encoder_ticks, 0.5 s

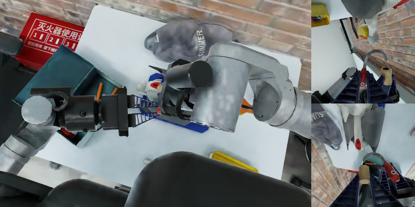R joints -79 -32 52 -115 -67 88 89, 326 80 254, 20 30 -93, -97 -3 -22, 22. L joints 14 36 -4 -118 116 54 12, 280 72 227, 37 -92 -14, 91 33 25, 15. Camera 128 35 872, 25 8 -97, 29 -96 0
1146,1679,2641,735,1281,3051,3065,22,2208,2459,2002,701,3372,2661,2187,15

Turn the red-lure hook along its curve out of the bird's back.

1175,1670,2649,743,1295,3020,3037,0,2209,2459,2003,701,3371,2661,2187,0
